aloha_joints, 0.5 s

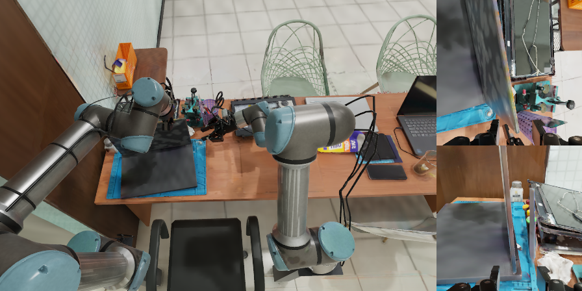R joints 96 -57 113 -150 -27 94, 516 27 93, -6 89 -46, 100 7 1, 44. L joints -110 -80 -113 -51 98 -285, 448 132 320, 46 -3 -89, 89 -4 46, 39. Camera -165 -41 1070, 53 0 -85, -3 -100 -2
[-1.920, -1.389, -1.968, -0.897, 1.704, -4.979, 0.45, 1.676, -0.995, 1.974, -2.619, -0.478, 1.642, 0.51]

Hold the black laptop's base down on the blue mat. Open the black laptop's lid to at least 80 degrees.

done
